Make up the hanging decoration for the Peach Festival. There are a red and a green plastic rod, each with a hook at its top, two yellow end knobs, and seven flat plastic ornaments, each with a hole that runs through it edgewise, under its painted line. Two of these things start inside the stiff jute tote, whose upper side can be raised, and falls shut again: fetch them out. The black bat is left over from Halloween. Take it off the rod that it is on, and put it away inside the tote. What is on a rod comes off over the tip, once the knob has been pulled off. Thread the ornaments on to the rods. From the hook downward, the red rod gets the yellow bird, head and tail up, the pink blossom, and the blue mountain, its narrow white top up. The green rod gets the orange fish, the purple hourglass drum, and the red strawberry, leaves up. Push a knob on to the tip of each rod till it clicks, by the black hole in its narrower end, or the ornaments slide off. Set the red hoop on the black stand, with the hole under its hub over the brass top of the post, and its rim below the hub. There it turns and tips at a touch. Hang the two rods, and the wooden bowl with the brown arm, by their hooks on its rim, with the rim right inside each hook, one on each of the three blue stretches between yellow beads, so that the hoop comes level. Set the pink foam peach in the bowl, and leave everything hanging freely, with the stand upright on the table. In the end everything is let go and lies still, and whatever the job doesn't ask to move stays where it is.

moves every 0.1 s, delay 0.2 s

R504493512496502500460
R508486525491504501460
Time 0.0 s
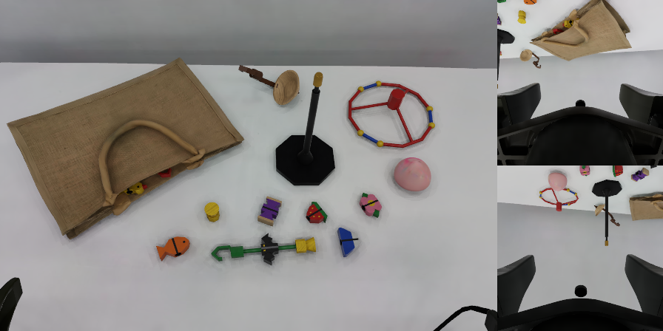C556 R569601275485547587401499484100 L429602285511552585401498514099

R511479534489506501469
R511476539490508502487
R510478542491509502500
R508481542491509503500
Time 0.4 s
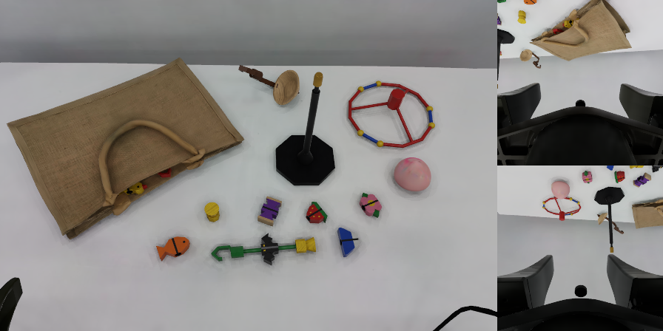C556 R571598282487557581401496487057 L429602285511552585401498514099

R507486543491510502500
R505490545491511502500
R505492545491512501500
R505496546492512500500
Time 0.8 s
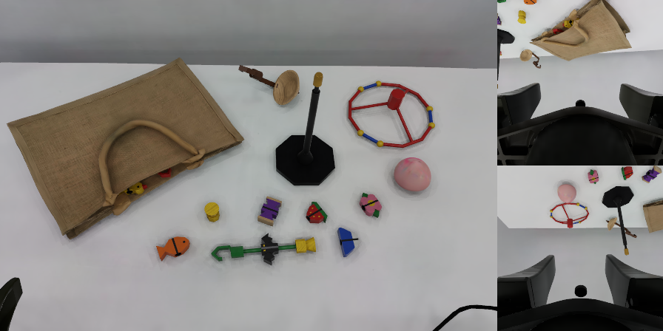C556 R573594293491566574400492495055 L429602285511552585401498514099

R502500545492511500500
R501503544493510500500
R500506544493510499500
R500508544494510499500
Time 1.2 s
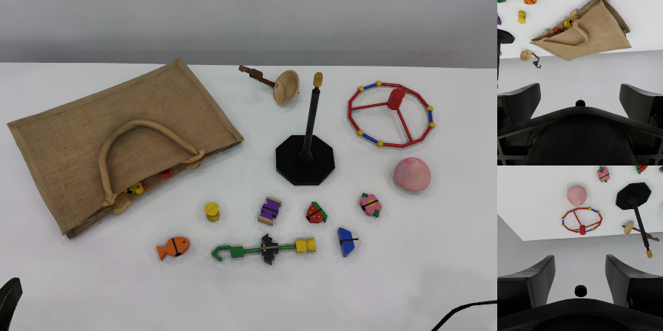C556 R575595308501576565401492511055 L429602285511552585401498514099

R499510543494510498500
R499513542495510498500
R499514542496510498500
R500515540496509497500
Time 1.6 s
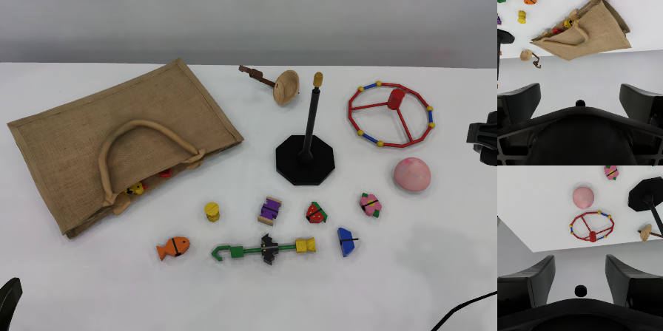C556 R575600322509583555403495523055 L429602285511552585401498514099

R500517540497509497500
R500519539497509497500
R500520538498509497500
R501521537499509496500
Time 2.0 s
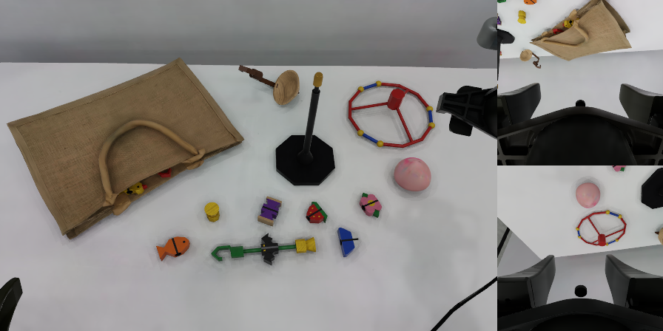C556 R575607334517586548406500533055 L429602285511552585401498514099

R501523537499509496500
R501522536500508496500
R501524535500508497500
R501525535501508497500
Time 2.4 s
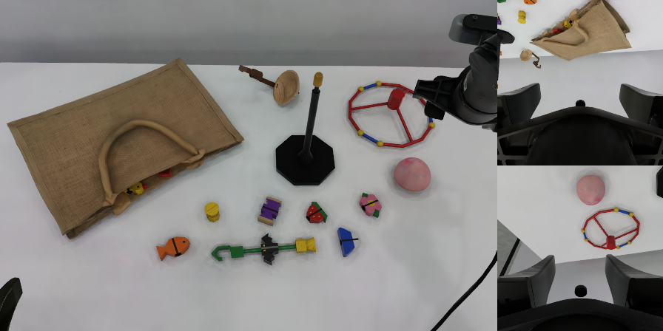C556 R576616345525587542410506542055 L429602285511552585401498514099

R502525534502508496500
R502526534502507496500
R501527534503507496500
R501526532504507497500
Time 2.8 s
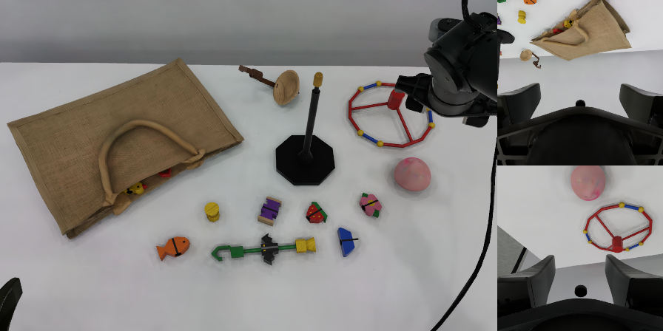C556 R576626355532587538414510550055 L429602285511552585401498514099

R502526532505507497500
R502526533506506498500
R503525534506506498500
R502525535508505499500
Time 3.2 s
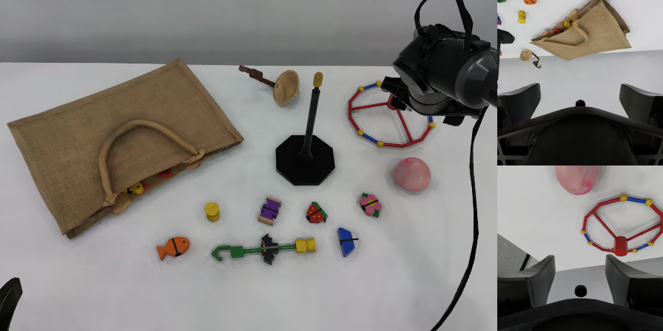C556 R577635363538585536418512556055 L429602285511552585401498514099

R501524536509505499500
R500521535510504499500
R500512525507503499500
R497507522507501501500
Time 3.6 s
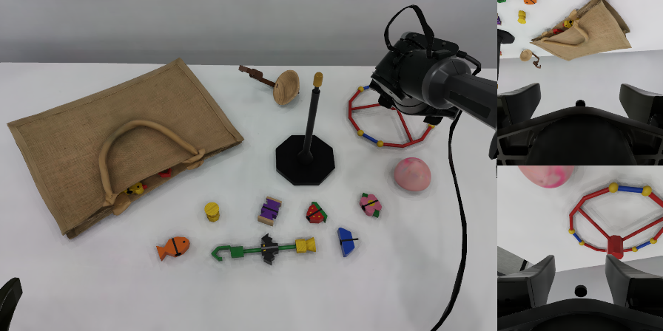C556 R577646374542581540422510562055 L429602285510552585401498514099

R495504520507500501500
R493504520507500501500
R494504518507500501500
R495503515506500501500
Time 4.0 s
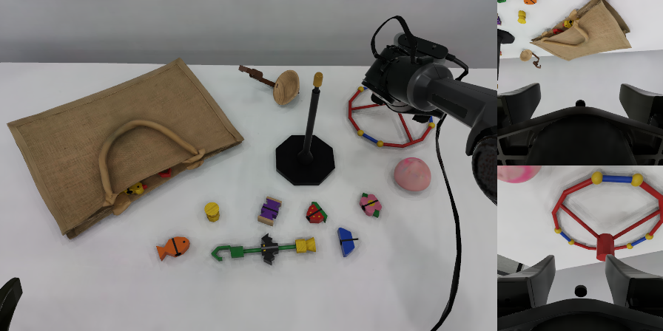C556 R576651380542579544423505564055 L429602285510552585401498514099

R495501513505500501500
R495500512504500501500
R495500511504499500500
R496500511504499500500
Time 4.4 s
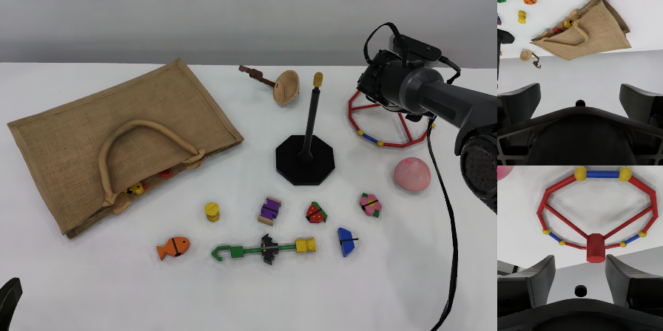C556 R574653384542577548424501564055 L429602285510552585401498514099

R496500510504499500500
R497498508503500500500
R498497506
R499496504
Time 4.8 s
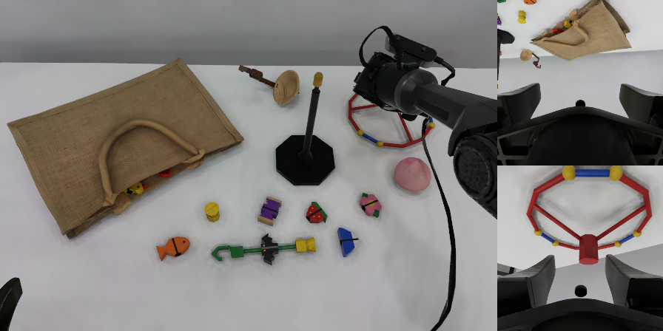C556 R573655386541576550423499564055 L429602285510552585401498514099

R500497503
R500497503
R501497503
R500497503
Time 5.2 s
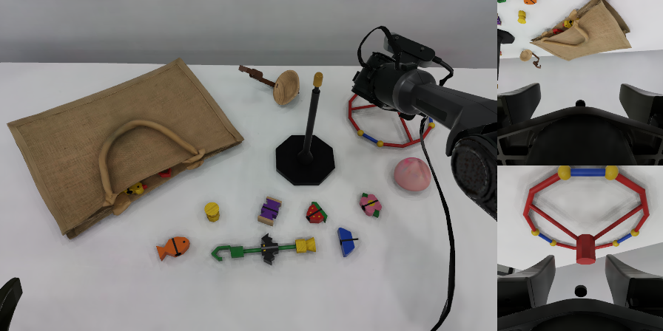C556 R573655387541576551423498564055 L429602285510552585401498514099

R500498502
hold
hold
hold
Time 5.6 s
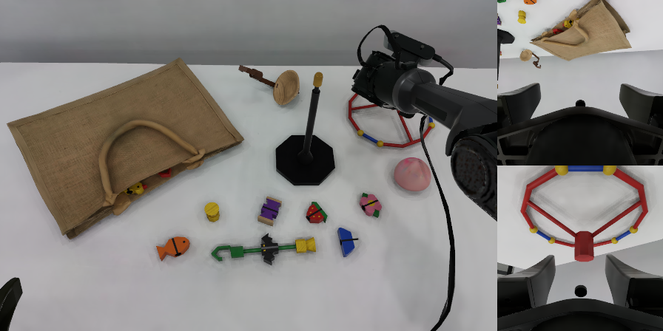C556 R573654388541575551423498564055 L429602285510552585401498514099

R504506507
R506511512
R508513514500499500500
R509512511
R510510509
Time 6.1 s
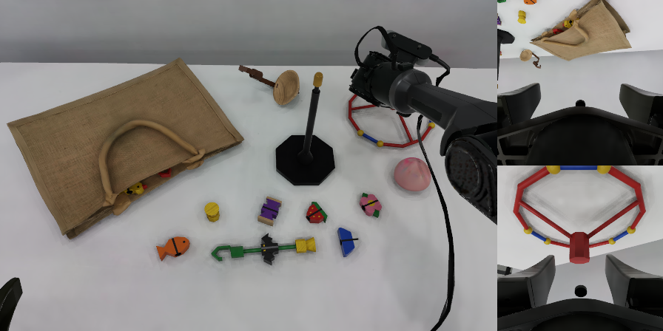C556 R572656390541575552423497564055 L429602285510552585401498514099

R509508507
R508507506
R508507506
R508507506
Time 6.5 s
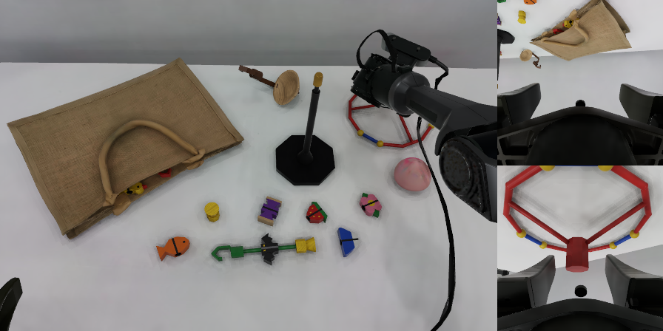C556 R574660393541575552423498563055 L429602285510552585401498514099

R508507505
R508506504
R507504503
R505502502
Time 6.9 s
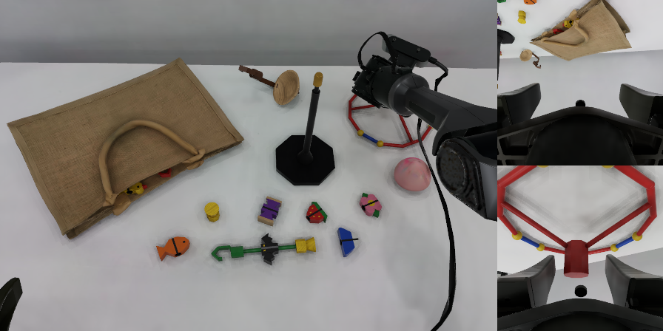C556 R575662395541575552422498563055 L429602285510552585401498514099

R504501501
R504501500
R504501499
R504501499
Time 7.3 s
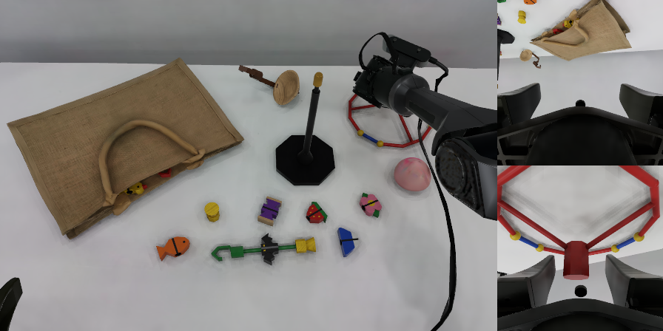C556 R576662395541575553422498563055 L429602285510552585401498514099

R503501499
R502500499
hold
hold
R500500500501500500460
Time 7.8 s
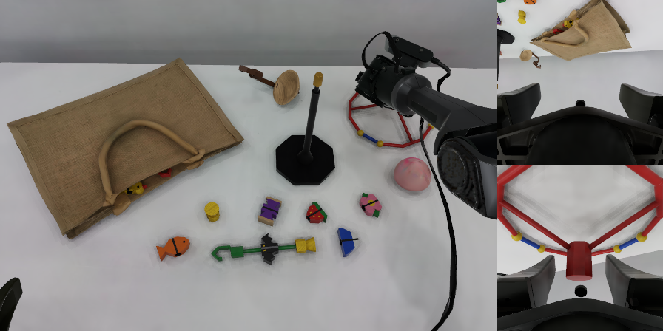C556 R577663395540575552423498563055 L429602285510552585401498514099

R500499500501500500460
R501500500500500500460
R501499500500500500475
R501499500500500500475
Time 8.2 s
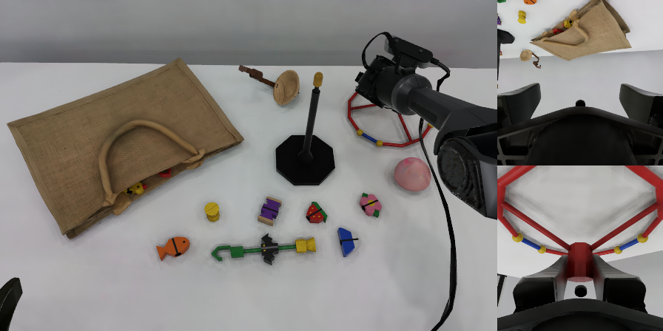C556 R577663395540575552422498563025 L429602285510552585401498514099

R501499500501500500475
hold
hold
hold
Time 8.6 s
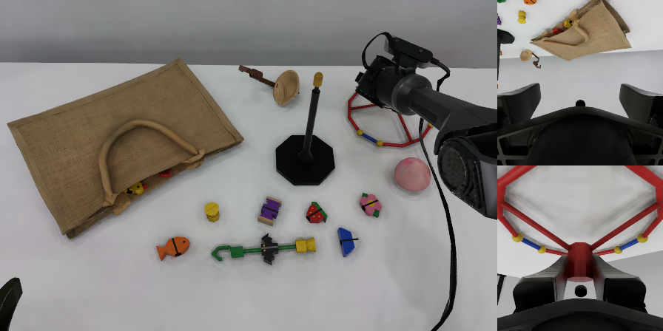C556 R577663395540575552422497563026 L429602285510552585401498514099

hold
R501483500
R501467499
R500447500504499500490
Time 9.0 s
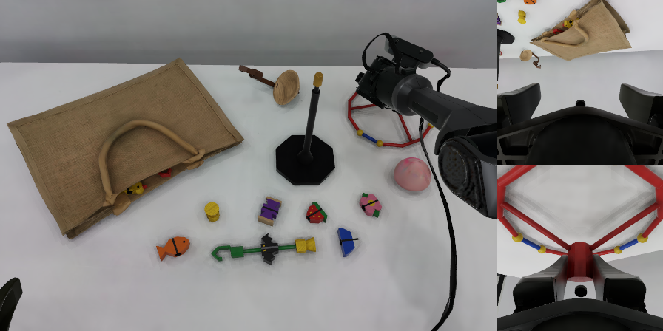C556 R577663395540575553422497563026 L429602285510552585401498514099

R499435500507497500490
R498430498509495500490
R497430496509494500490
R494431493510491500490
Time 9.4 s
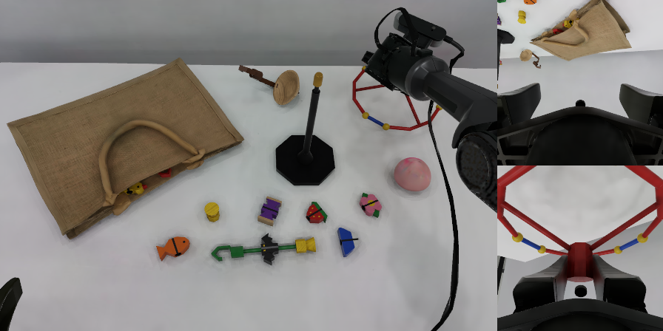C556 R577650396539573556422494562026 L429602285510552585401498514099

R489431491510488500490
R482434488510483500490
R476438485510479499490
R470447482509476499490
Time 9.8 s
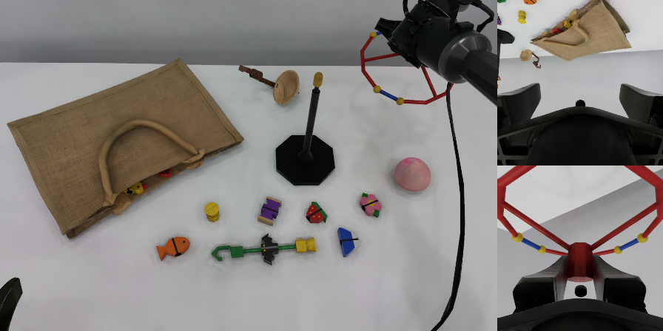C556 R576624393533566568416487553026 L429602285510552585401498514099

R466454481507475498490
R466461479505474498490
R466465477504474497490
R466468476503474497490
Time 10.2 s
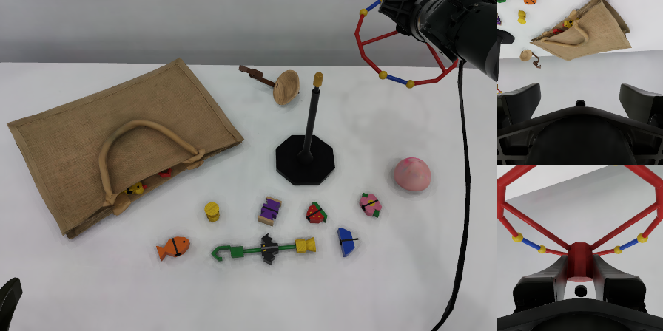C556 R568607388515559579406484530026 L429602285510552585401498514099

R468471476502475496490
R469477477501475495490
R469482478500474495490
R468488481498474495490
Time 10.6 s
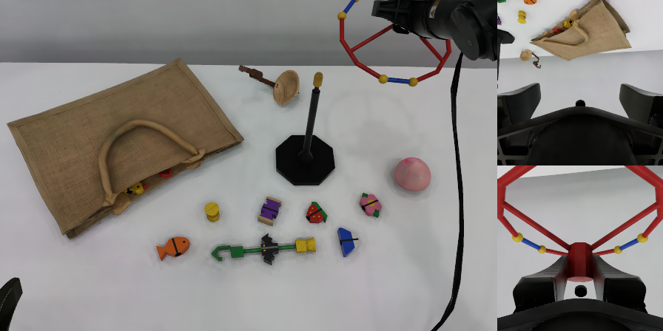C556 R559598380495559581401487503026 L429602285510552585401498514099

R467494482497475494490
R466499484496475494490
R465499486496475495490
R463501488496474495490
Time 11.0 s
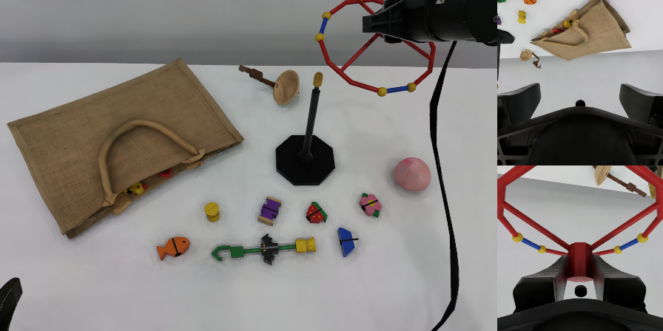C556 R549597374476564574403493475026 L429602285510552585401498514099

R463506490495474495490
R462513491495474495490
R464515492495476495490
R471510494497482497490
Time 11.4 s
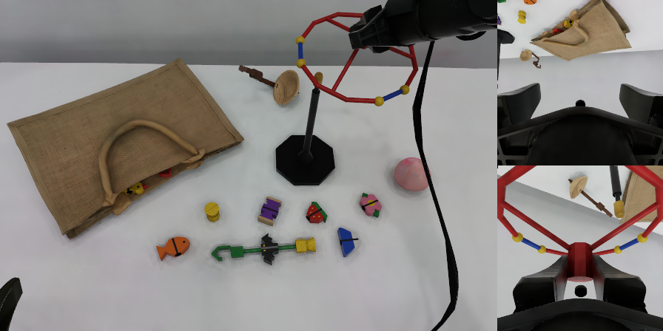C556 R540599370462570561413496451026 L429602285510552585401498514099

R474508495498485498490
R476506496499486499490
R476506497500487499490
R478505497500488500490
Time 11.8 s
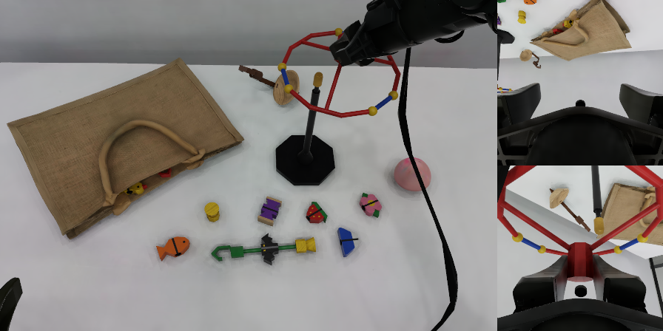C556 R534604369456575550423497436026 L429602285510552585401498514099

R481503497500490501490
R484502498500493501490
R486503499500495501490
R487504500500495501490
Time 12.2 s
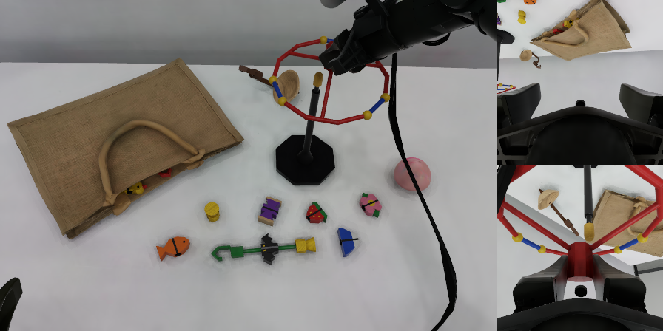C556 R530606368453576544430498429026 L429602285510552585401498514099

R487505500501495502490
R487504500501496502490
R488501500501497502490
R490501500
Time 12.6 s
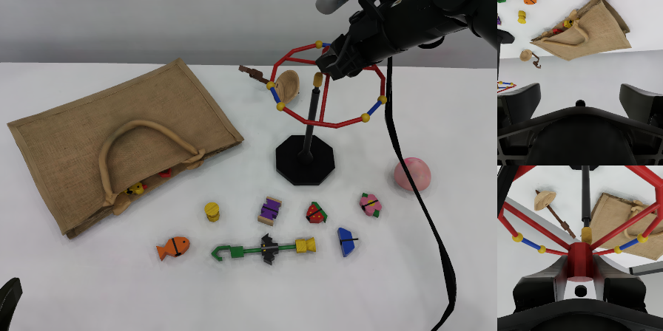C556 R529608368452577542432498426026 L429602285510552585401498514099

R490501500
R490500500
R490500500
R492500500
R495499501
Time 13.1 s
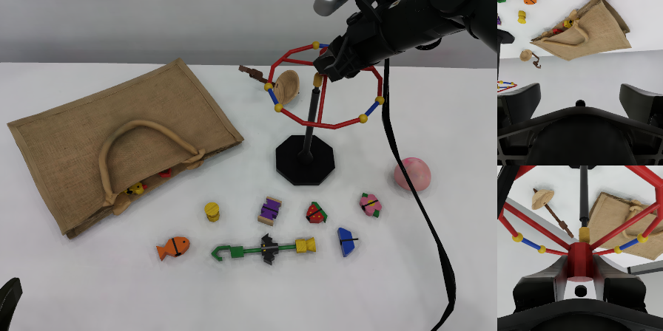C556 R528609368451576542433498426026 L429602285510552585401498514099

R498499501
hold
R500498501
hold
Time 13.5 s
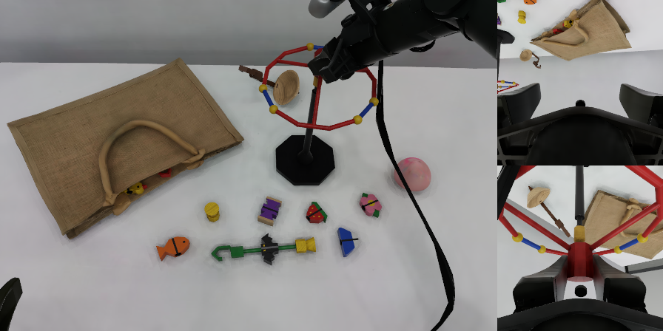C556 R527609368450576541434497425026 L429602285510552585401498514099

hold
hold
hold
R500501501
R499503502
R499503502
R499503501
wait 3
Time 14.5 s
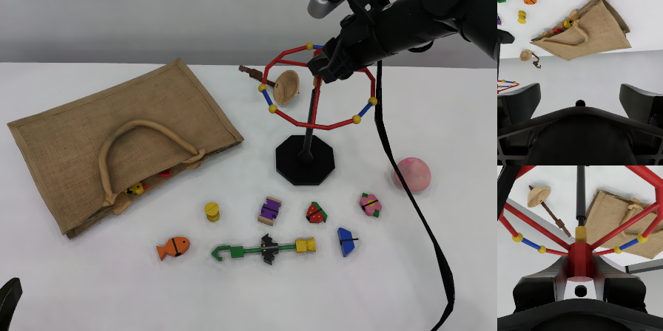C556 R526610368449576542434497425026 L429602285510552585401498514099

R500503500
R500506500
R500508500
R501511499
R501511498
R501508498
R501506498
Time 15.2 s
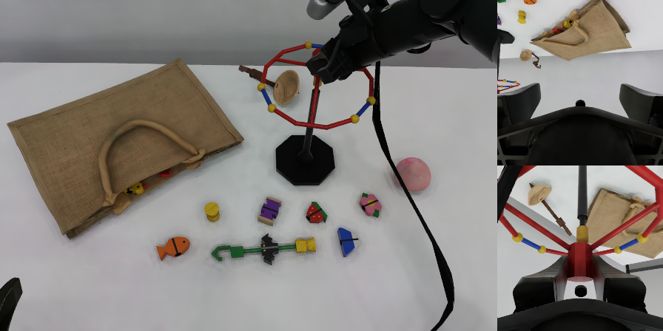C556 R526610369449575543434498425026 L429602285510552585401498514099

R501505498
R501506498
R501505498
R501505498
R501504498
R501502499
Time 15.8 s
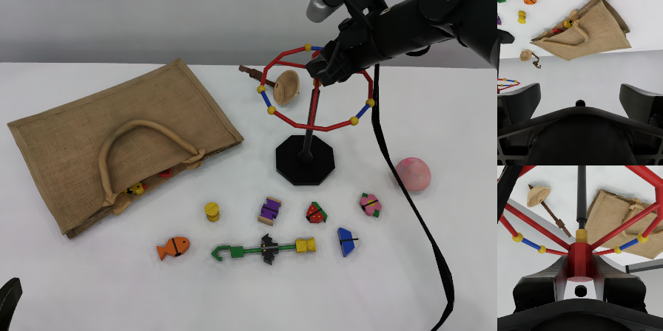C556 R526611369449575542434497425026 L429602285510552585401498514099

hold
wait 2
R500503500
R500506500
R500509500
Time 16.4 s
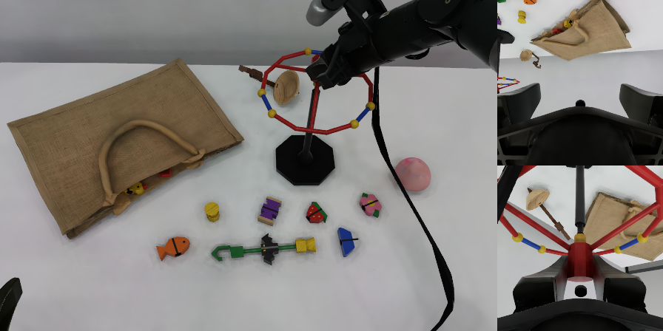C556 R526612368449576541434497425026 L429602285510552585401498514099

R500510501
R500507501501500500525
R500504500500500500525
R500501500500500501520
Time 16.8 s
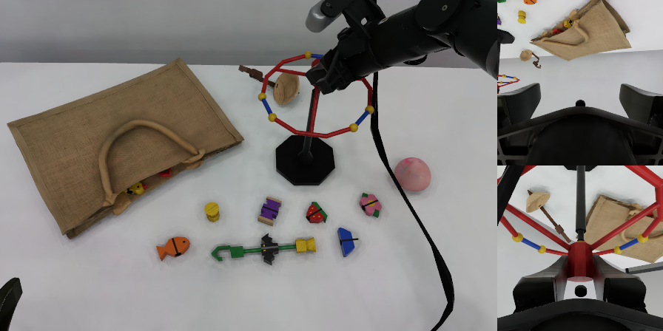C556 R526615368450576542434498425027 L429602285510552585401498514099

hold
hold
hold
hold
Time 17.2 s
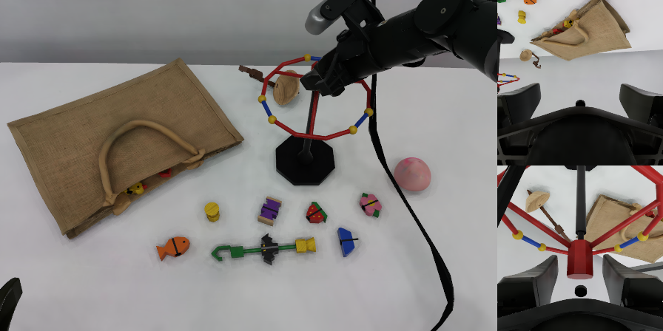C556 R526615368449575542434498425048 L429602285510552585401498514099

R506491494
R513481488
R519474484
R523469482
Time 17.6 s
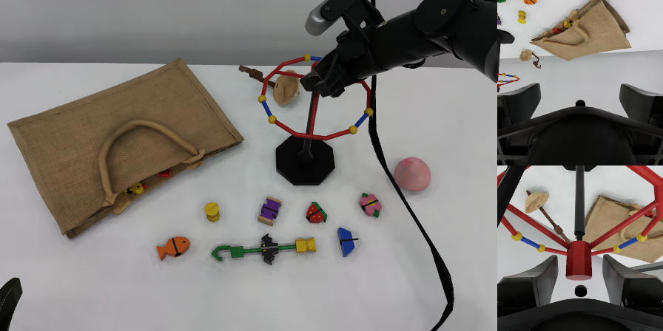C556 R526615368449575542434497425048 L429602285510552585401498514099

R517479487
R510490492
R505497496
R505500497
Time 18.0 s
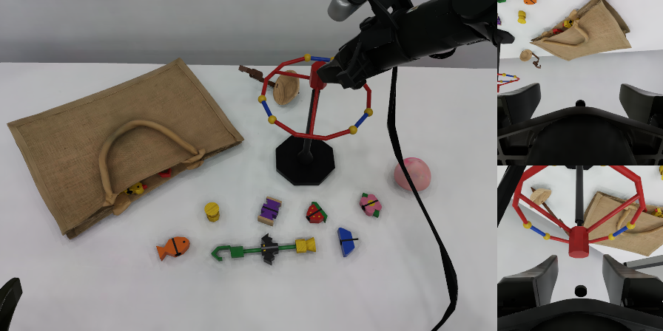C556 R531607364448574543434497425048 L429602285510552585401498514099

R505499498
R504499498
R503498499
R501498500
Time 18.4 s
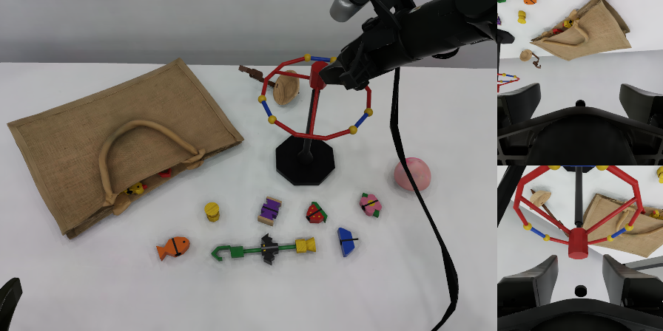C556 R532607363448575542435497424048 L429602285510552585401498514099

hold
hold
hold
R500505486498498498495
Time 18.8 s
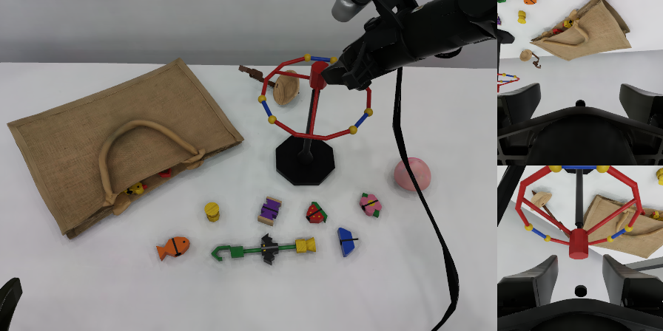C556 R532606363449575541435497424048 L429602285510552585401498514099

R499511472496495496495
R498515463495493495500
R502518460495491494500
R505519459495490494500
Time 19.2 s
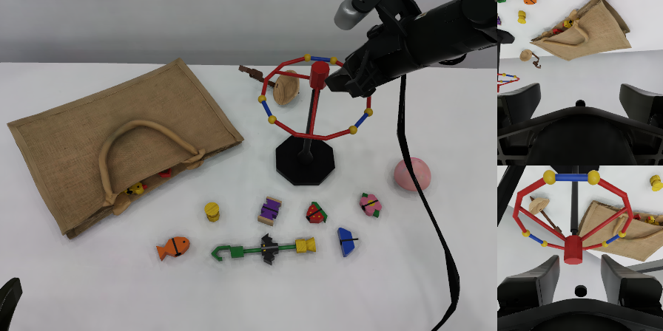C556 R533607359449576540435496424045 L429602285510552585401498514099

R507518461496489494500
R508520462496488493500
R509522462496488493500
R511523464496488493500
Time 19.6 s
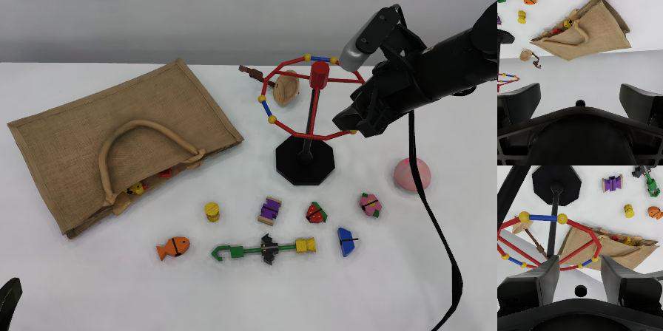C556 R534612346451581530441495419045 L429602285510552585401498514099

R509527467497487493500
R506531468497486494500
R504532470497486494500
R500535474497486495500
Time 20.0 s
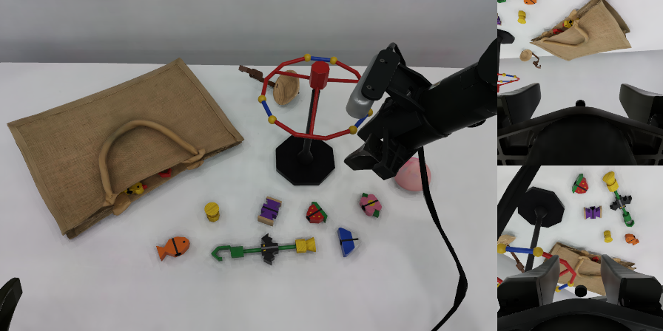C556 R537619334453586520451494413045 L429602285510552585401498514099

R497537478497485495500
R495538481498485495500
R490542484497485495500
R487545487497484495500
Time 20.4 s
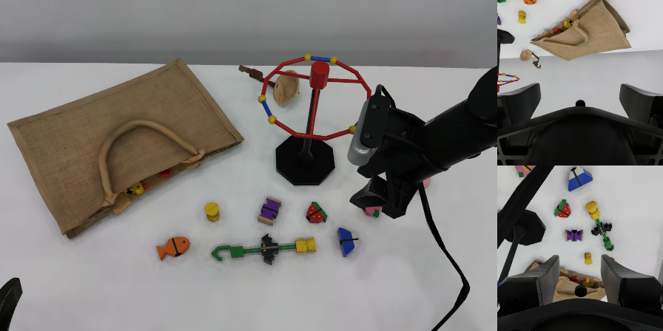C556 R539630324456590509466492406045 L429602285510552585401498514099

R486544489498485496500
R482543493500485496500
R479540497501486496500
R478536499501487497500
